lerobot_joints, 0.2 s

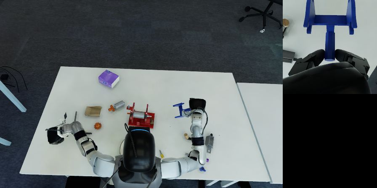R joints -31 -60 -5 -4 -52 10 38, 352 -314 176, 26 -16 -95, 96 13 24, 18, tips -14 72 128, -14 99 126, -50 43 60. L joints -38 39 30 38 66 74 -21, 223 466 47, 31 2 -95, -11 99 -1, 44, tips 9 56 126, 11 109 133, 45 40 55. Camera -152 3 1053, 56 -1 -83, 2 -100 3
{"right_j1.pos": -30.6, "right_j2.pos": -59.7, "right_j3.pos": -5.1, "right_j4.pos": -3.9, "right_j5.pos": -52.3, "right_j6.pos": 9.8, "right_j7.pos": 37.7, "right_grip.pos": 19, "right_thumb_x.pos": -13.6, "right_thumb_y.pos": 72.0, "right_thumb_z.pos": 127.8, "right_index_x.pos": -13.9, "right_index_y.pos": 98.7, "right_index_z.pos": 125.6, "right_middle_x.pos": -49.7, "right_middle_y.pos": 42.9, "right_middle_z.pos": 59.7, "left_j1.pos": -37.6, "left_j2.pos": 38.7, "left_j3.pos": 30.1, "left_j4.pos": 38.2, "left_j5.pos": 66.4, "left_j6.pos": 73.7, "left_j7.pos": -21.3, "left_grip.pos": 46, "left_thumb_x.pos": 9.5, "left_thumb_y.pos": 55.6, "left_thumb_z.pos": 125.6, "left_index_x.pos": 11.3, "left_index_y.pos": 109.2, "left_index_z.pos": 132.9, "left_middle_x.pos": 45.0, "left_middle_y.pos": 39.8, "left_middle_z.pos": 54.7}

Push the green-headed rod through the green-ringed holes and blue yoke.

{"right_j1.pos": -36.5, "right_j2.pos": -58.4, "right_j3.pos": -0.9, "right_j4.pos": -5.7, "right_j5.pos": -52.4, "right_j6.pos": 7.4, "right_j7.pos": 37.5, "right_grip.pos": 0, "right_thumb_x.pos": -13.6, "right_thumb_y.pos": 72.2, "right_thumb_z.pos": 127.8, "right_index_x.pos": -13.9, "right_index_y.pos": 98.7, "right_index_z.pos": 125.6, "right_middle_x.pos": -49.7, "right_middle_y.pos": 42.9, "right_middle_z.pos": 59.6, "left_j1.pos": -37.6, "left_j2.pos": 38.7, "left_j3.pos": 30.1, "left_j4.pos": 38.2, "left_j5.pos": 66.4, "left_j6.pos": 73.7, "left_j7.pos": -21.3, "left_grip.pos": 44, "left_thumb_x.pos": 9.6, "left_thumb_y.pos": 55.1, "left_thumb_z.pos": 125.6, "left_index_x.pos": 11.3, "left_index_y.pos": 109.2, "left_index_z.pos": 132.9, "left_middle_x.pos": 45.0, "left_middle_y.pos": 39.8, "left_middle_z.pos": 54.7}
